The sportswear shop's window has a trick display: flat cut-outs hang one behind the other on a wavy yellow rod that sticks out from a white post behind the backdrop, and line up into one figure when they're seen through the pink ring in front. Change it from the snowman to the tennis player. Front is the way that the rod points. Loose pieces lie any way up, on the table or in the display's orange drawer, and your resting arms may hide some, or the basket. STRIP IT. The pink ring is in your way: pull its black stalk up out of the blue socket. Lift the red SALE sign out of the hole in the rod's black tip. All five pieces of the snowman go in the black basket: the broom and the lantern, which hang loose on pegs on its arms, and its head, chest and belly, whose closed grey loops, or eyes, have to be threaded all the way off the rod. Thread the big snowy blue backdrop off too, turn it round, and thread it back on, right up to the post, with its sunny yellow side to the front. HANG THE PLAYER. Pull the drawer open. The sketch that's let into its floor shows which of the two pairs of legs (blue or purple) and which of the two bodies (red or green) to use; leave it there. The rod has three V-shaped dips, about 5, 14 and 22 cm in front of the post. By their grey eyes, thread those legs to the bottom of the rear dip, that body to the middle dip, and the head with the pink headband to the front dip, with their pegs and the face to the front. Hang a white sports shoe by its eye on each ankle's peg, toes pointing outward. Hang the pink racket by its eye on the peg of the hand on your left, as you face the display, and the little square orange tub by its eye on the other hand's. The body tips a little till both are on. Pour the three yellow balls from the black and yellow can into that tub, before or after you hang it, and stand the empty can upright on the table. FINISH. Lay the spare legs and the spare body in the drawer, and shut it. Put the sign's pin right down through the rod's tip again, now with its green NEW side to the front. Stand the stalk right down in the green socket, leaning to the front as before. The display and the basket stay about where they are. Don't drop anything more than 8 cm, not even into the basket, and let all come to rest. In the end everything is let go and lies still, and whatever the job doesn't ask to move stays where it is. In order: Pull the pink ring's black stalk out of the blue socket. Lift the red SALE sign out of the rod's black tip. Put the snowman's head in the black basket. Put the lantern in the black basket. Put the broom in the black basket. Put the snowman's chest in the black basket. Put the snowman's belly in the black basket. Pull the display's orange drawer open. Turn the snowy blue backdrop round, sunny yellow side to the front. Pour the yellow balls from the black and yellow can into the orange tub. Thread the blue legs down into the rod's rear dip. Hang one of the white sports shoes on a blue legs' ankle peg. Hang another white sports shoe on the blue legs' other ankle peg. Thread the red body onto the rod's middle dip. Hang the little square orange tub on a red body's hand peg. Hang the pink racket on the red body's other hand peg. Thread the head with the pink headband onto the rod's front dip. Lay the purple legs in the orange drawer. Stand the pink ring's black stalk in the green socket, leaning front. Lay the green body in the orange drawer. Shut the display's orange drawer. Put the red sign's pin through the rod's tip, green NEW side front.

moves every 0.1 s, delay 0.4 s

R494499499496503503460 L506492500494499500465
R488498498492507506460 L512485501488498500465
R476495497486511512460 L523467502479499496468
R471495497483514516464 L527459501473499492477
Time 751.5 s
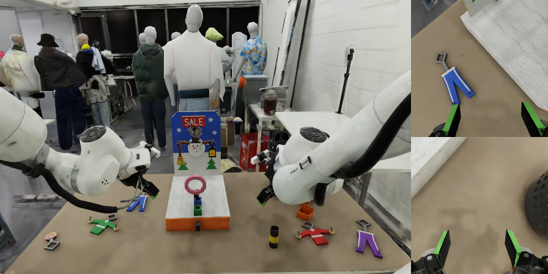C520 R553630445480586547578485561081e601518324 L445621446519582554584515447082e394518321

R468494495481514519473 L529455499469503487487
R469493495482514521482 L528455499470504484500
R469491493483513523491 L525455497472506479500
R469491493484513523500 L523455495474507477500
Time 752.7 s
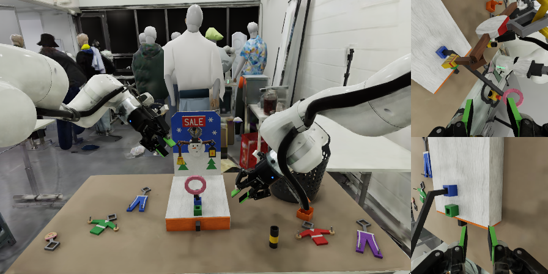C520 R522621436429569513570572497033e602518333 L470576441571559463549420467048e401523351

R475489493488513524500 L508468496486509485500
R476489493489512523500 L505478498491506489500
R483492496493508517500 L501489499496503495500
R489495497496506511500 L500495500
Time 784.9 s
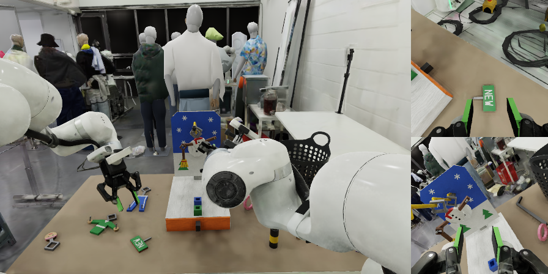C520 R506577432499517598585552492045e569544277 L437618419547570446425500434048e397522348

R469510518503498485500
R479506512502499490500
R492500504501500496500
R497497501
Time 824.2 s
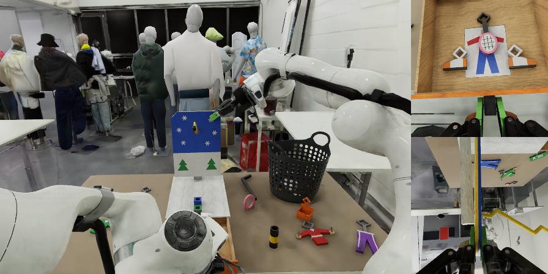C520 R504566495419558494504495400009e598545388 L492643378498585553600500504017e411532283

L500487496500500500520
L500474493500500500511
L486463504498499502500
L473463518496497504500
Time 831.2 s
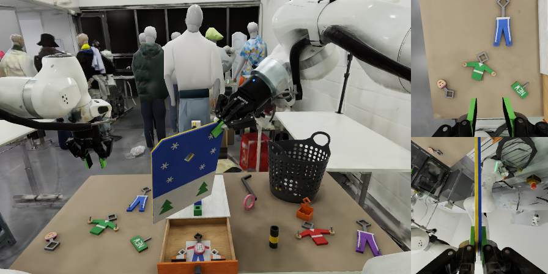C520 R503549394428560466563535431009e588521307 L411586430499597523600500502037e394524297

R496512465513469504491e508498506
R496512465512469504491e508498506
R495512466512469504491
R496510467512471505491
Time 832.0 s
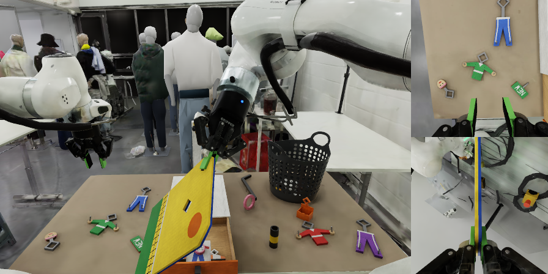C520 R499558363463572441579558521009e592520310 L411586430499597523600500502037e394524297

hold
R500501502
hold
hold
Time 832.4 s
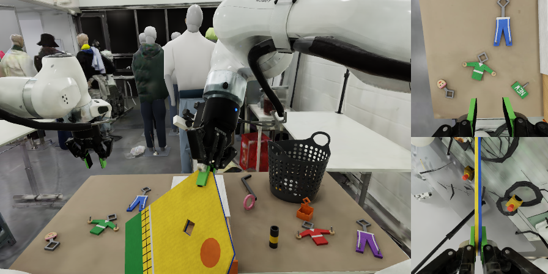C520 R499560354475576440565559548009e592520309 L411586430499597523600500502037e394524297

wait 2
L508499493495497499494
L516499485491494498494
L531497473483489497495
L540496465479484496500
L547494458474482497500
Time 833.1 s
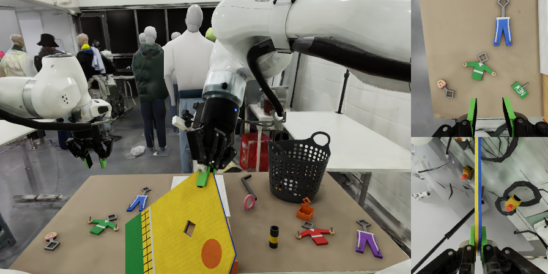C520 R499561354476577440565558548009e592520309 L411586429499598522600500503036e394523297

L549492456473481497500
L549491456471481499500
L548490457471482500500
L548488457471483502500
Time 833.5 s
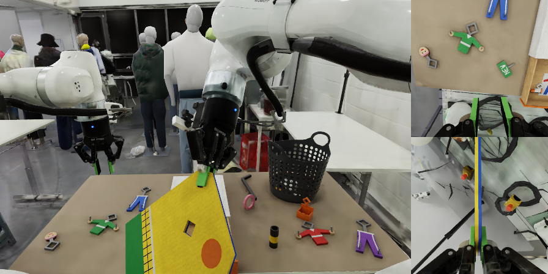C520 R499561354476577440565558548009e592520309 L424586417503600497597498522030e395522302

L548487458471483503500
L547486459470485505500
L546485461469485505500
L542485466471487506500
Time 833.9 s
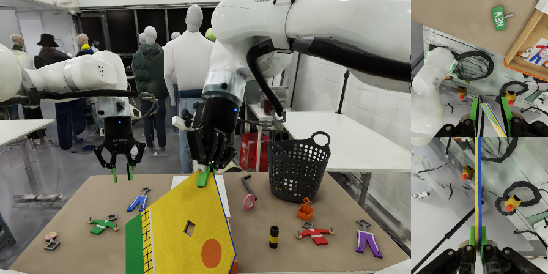C520 R499561354476577440565558548009e592520309 L442583400509593463589509545030e398520311

L539485468474489506500
L529488477482493505500
L520491486488496503500
L507495495495498501500
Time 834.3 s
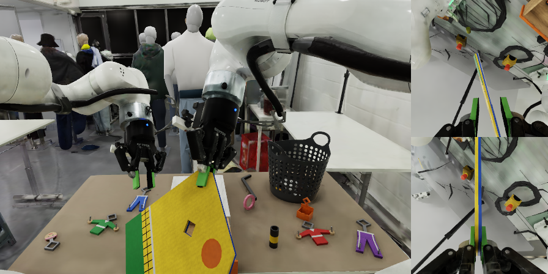C520 R499561354476577440565558548009e592520309 L463578381518566427573540555030e400518324

L503497499
hold
hold
hold
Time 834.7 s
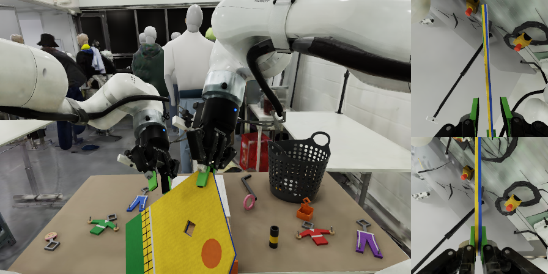C520 R499561354476577440565558548009e592520309 L474574372521549415565557550030e402519329

L502504493
L504509486499500499500
L505511481
L505510483499500498500
L503507487
L503507488
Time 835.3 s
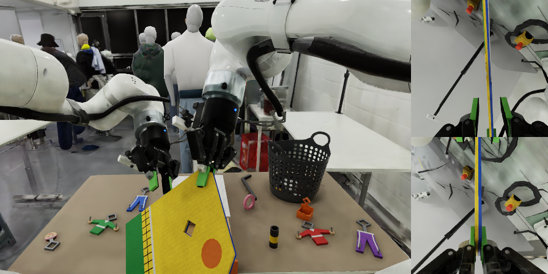C520 R499561354476577440565558548009e592520309 L474574371521548415565558549030e402519328

L503506489
L504505489
L502504494
L501502498
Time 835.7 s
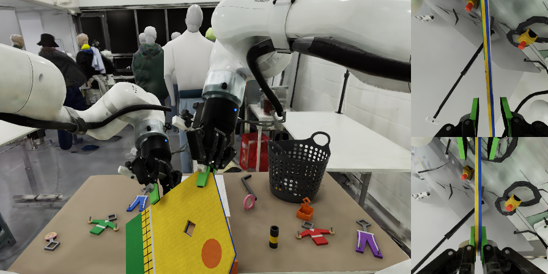C520 R499561354476577440565558548009e592520309 L476578365522547414566557548030e401519324

hold
hold
hold
L500499501500500500470
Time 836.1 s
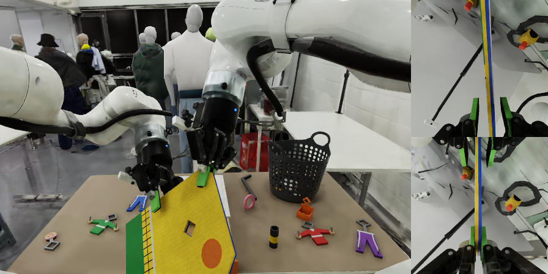C520 R499561354476577440565558548009e592520309 L477580361522547414566557548030e401519321

L500500501500500500470
L500500500500500500473
L500500500500500500483
L500500500500500500491
L500500500500500500491
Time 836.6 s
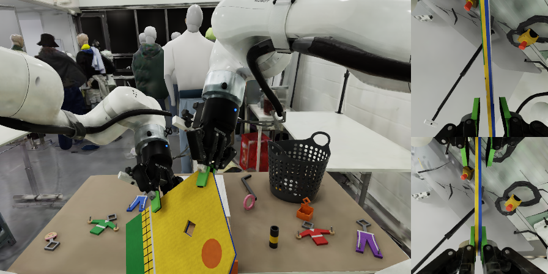C520 R499561354476577440565558548009e592520309 L477580361522547414566557548023e401519321

R500500500500500500521 L500500500500500500491
R500500500500500500521
R504489509500500500521
R508478518500500500513
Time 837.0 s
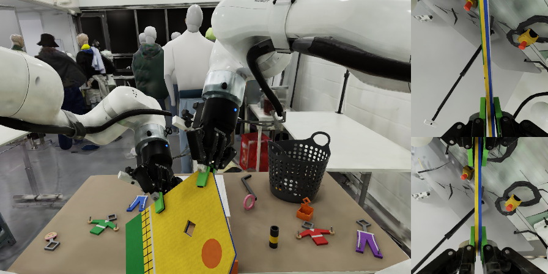C520 R499561354476577440565558548009e592520309 L477580361522547415566557549009e401519321

R510471522
R509475519
R504488509
R501496502
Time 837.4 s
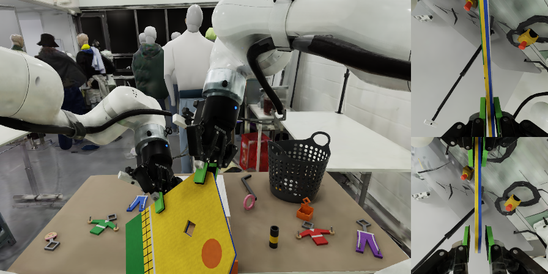C520 R499558357476577441565558548028e592520311 L477580361522547415566557549009e401519321

R499502498
R499502499
hold
hold
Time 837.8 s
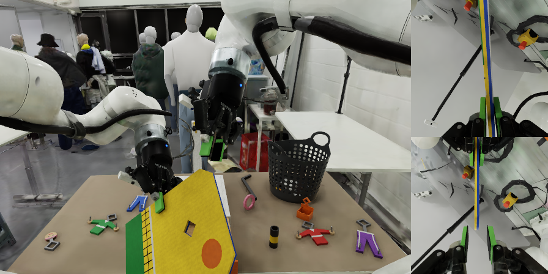C520 R502550363476576440565558548030e591519317 L477580361522547415566557549009e401519321

hold
hold
hold
hold
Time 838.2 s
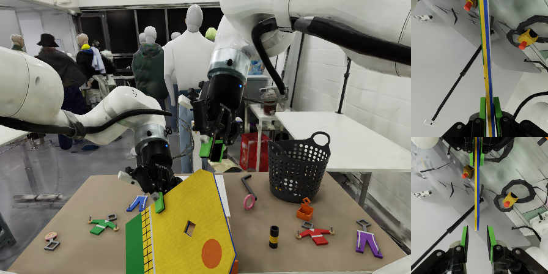C520 R502550363476576440565558548030e591519317 L477580361522547415566557549009e401519321

hold
R507492504499498505519 L500504491502498495491
R513484509499496509519 L501507482505495490491
R527476518499494518517 L502511475508488482491
R534475522501492525508 L504511475510485475491
R543489527503493530500 L495517501509479476491
R544504528505493531500 L486522525507475479491
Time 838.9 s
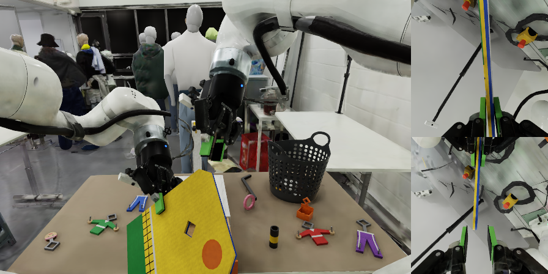C520 R502550363475576440563560549032e592519317 L477580361523547415568555549009e401519320

R543523529509495531500 L481512552504474484491
R543531530512497530500 L483504560501475488491
R541540527515499527500 L492490567501476490491
R538544525515500525500 L497486567500476488491
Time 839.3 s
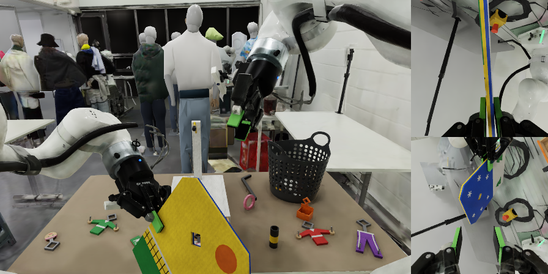C520 R518541375454564438530577557049e596519314 L477586357559545433564523573009e395524294

R535549525516501521500 L503479565501476485491
R534551524516502519500 L505475564502477482491
R531553522516503516500 L508474556503480481491
R530555521516503514500e510498511 L509476551504482480491
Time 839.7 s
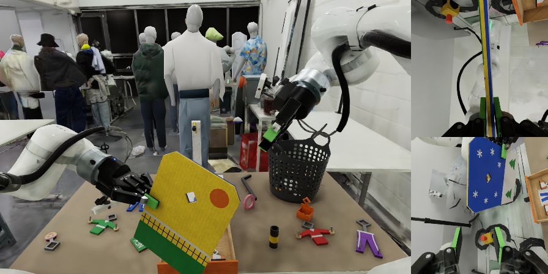C520 R536555388432550446495570571049e600519310 L470586382587533463536511593009e395525294

R528557520516503511500e511497516 L509481535503487485491
R527557520516503510500 L506488523502491490491
R524559518515503508500 L503494509501497496491
R523560517513504507500 L501498503
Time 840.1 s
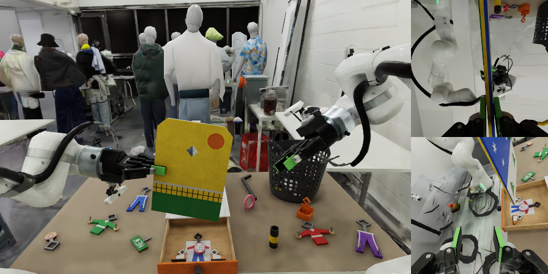C520 R549576398418541459481548586049e602519311 L471576408599509494506502600009e395522300

R520560516513504506500
R520561516513504505500
R518560515512503504500
R517558514510503504500
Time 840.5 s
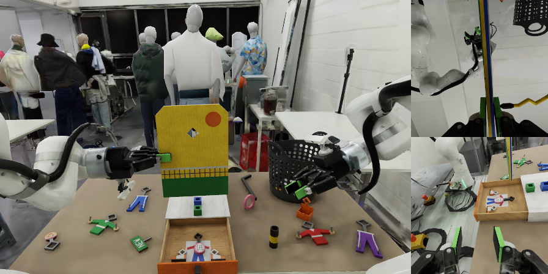C520 R560601406412537472480525595049e605518321 L473572416600497504496500600009e394521304

R512542511507502503500
R509528509505502502500
R503508506503501500500
R501501503
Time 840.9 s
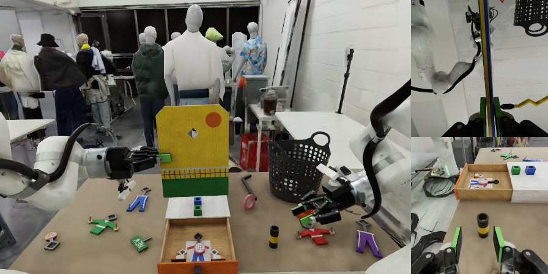C520 R568626411408535482484506598049e607519338 L473572416600497504496500600009e394521304

R500498501
hold
hold
hold
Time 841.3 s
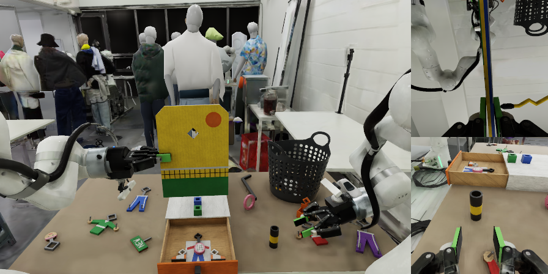C520 R571637414407534486485500599049e608521349 L473572416600497504496500600009e394521305

R487504499500499500500 L500499508500500499492
R474509497 L500499516
R462514495500498500500 L500500526
R462515495 L500500529
R472511497 L500499532
R479509498 L499499534
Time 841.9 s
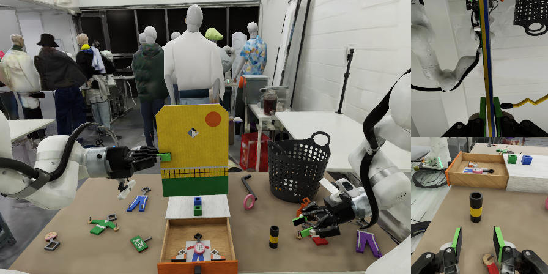C520 R568637413407534486485500599049e607521349 L473572417600496504496500600009e394521307

R485506499 L500504526
R485506499 L500508517
R491505499 L500509510
R497502500 L500507511
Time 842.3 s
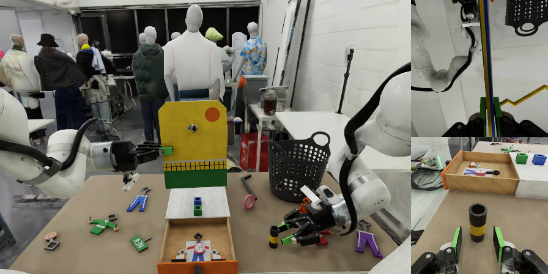C520 R555642411407534484483500599049e604521351 L473572428600496504496500600009e395519318

L500497516
L500489519
L499495522
L499510522
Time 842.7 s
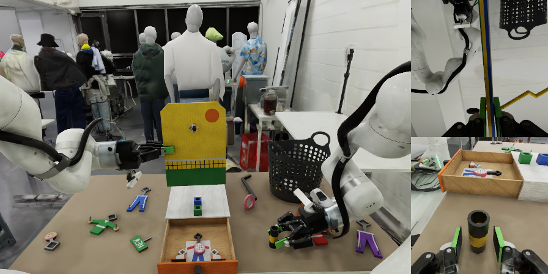C520 R550644410407534484483500599049e603522352 L472575437600496504496500600009e395518329

L500521527
L500519530
L500516529
L500515524
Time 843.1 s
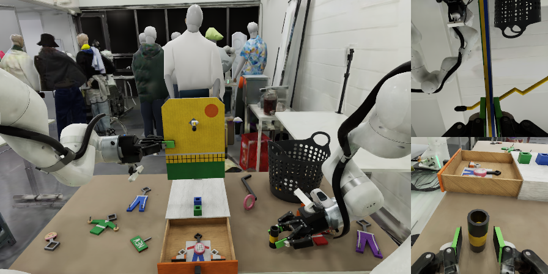C520 R550644410407534484483500599049e603522352 L472574445600496504496500600009e396519336

L500501521
L500488520
L500493519
L500507519
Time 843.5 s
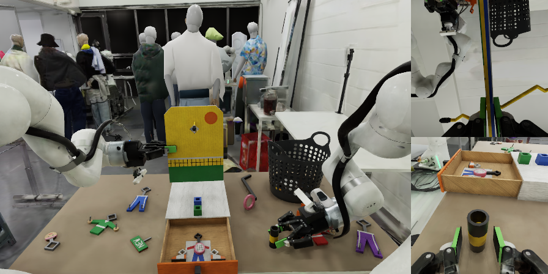C520 R550644410407534484483500599049e603522352 L471582455600496504496500600009e397522349

L500519523
L500516527
L500515528
L500517527
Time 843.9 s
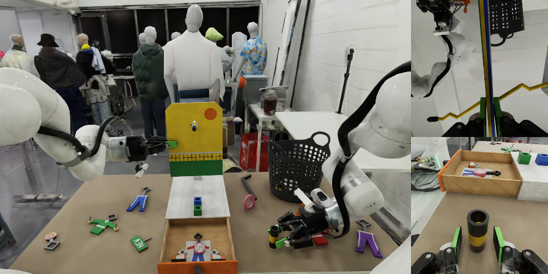C520 R550644410407534484483500599049e603522352 L471581464600497504496500600009e397525356

L500515524
L500511521
L500498519
L500487519
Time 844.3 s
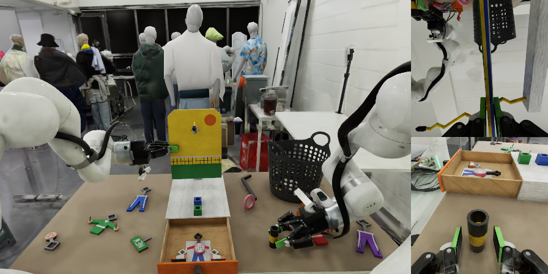C520 R550644410407534484483500599049e603522352 L471590475600497504496500600009e398530367

L500489520
L500500520
L500508520
L500504518
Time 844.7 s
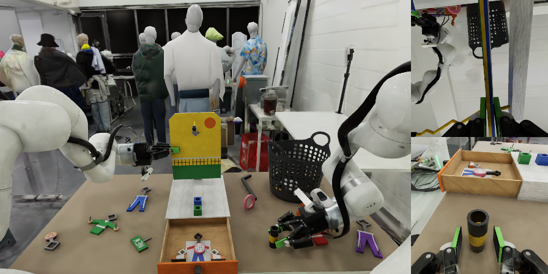C520 R550644410407534484483500599049e603522352 L470593484600496504496500600009e398536376

L500502510
L501505503
L501503499
L500500500
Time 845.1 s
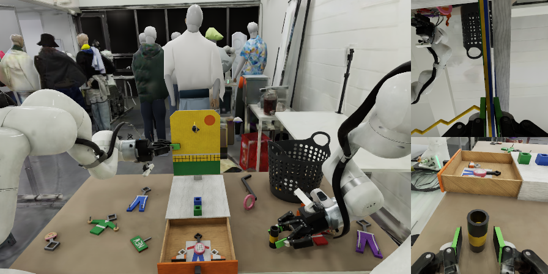C520 R550644410407534484483500599049e603522352 L470593491600497504496500600009e398540380

hold
hold
R500500500500500500460 L500499500501500499521
R500500500500500500460 L500499500501500499521
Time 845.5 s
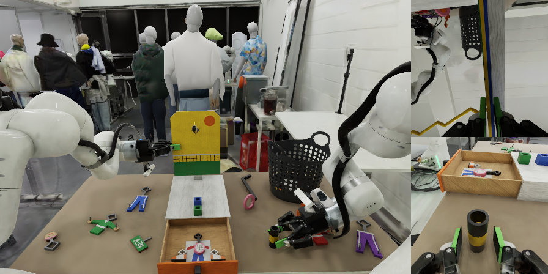C520 R550644410407534484483500599049e603522352 L470595493600496504496500600009e398542383

R500500500500500500460 L500499500500500499521
R500500500500500500462 L500499500500500499512
R500500500500500500472 L489499500
R500500500500500500473 L477501500
R500500500500500500474 L468506496504501506500
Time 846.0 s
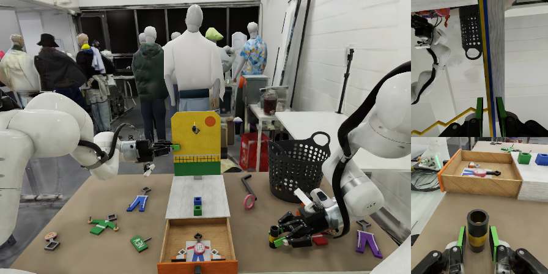C520 R550644410407534484483500599033e603522352 L470595493600496504496499600023e398542383

R500500500500500500474 L470511492507503511500
L478514488513505518500
L482519486517507523500
L485523485518508526500
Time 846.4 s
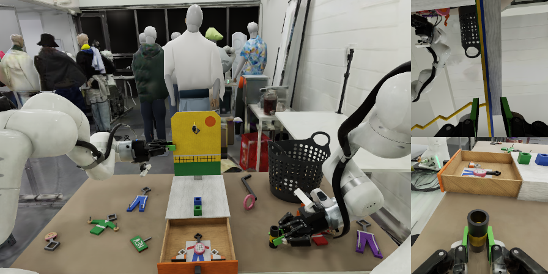C520 R550644410407534484483500599027e603522352 L464595493600496504496498600031e396542382

L486521486518509525500
L485523486518511524500
L484523487518513524500
L484522488518514523500
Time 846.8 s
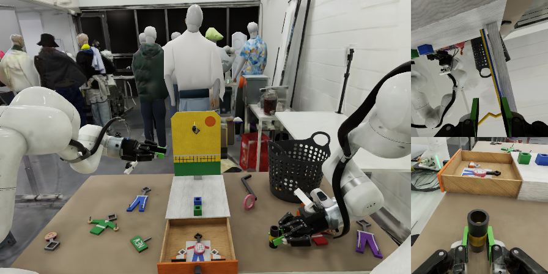C520 R550644410407534484483500599027e603522352 L454602488597524498508479597031e395539379

L485521489518514523500
L484522490517515522500
L485521491517515522500
L484520493517516521500
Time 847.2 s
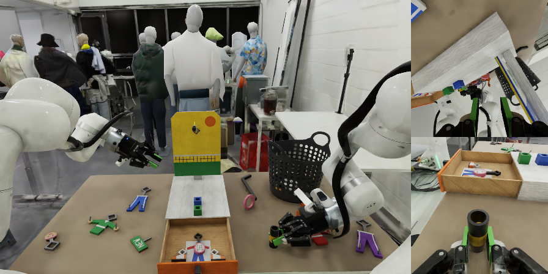C520 R550644410407534484483500599027e603522352 L448611483582557493535461585031e398534374

L484520493517517521500
L484519493516518521500
L483520495516519521500
L483519496515519520500
